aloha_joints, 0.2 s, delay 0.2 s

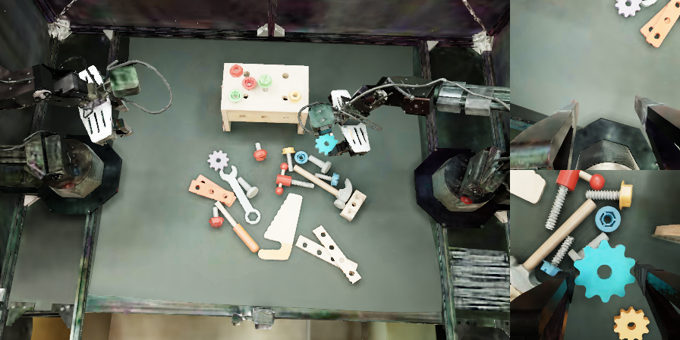R joints -23 -9 38 23 45 -53, 73 -139 104, -14 37 -92, 95 30 -2, 51. L joints 17 -53 44 1 74 -3, 60 302 220, 14 -38 -91, -94 -34 -1, 49. Camera -320 25 1050, 32 1 -95, 4 -100 1
[0.293, -0.917, 0.769, 0.024, 1.295, -0.050, 0.81, -0.396, -0.156, 0.668, 0.401, 0.784, -0.931, 0.84]

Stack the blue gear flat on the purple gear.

[0.283, -0.891, 0.765, 0.023, 1.294, -0.049, 0.82, -0.132, 0.016, 0.368, 0.060, 0.748, -0.112, 0.18]
